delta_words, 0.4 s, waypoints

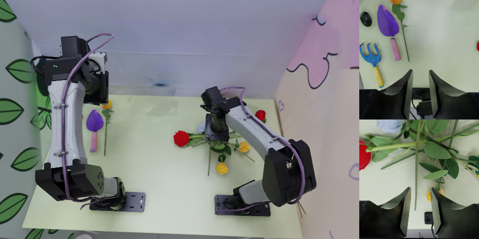R 137 780 373, 2 98 21, 100 0 -9, 32. L -256 601 433, 1 88 48, 100 0 -3, 26. Camera 870, 0 86 52, 100 0 0

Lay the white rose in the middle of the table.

R left 7 down 8 near 11 tipnear 3 cw 3 open 1 L right 0 tipaway 0 open 1
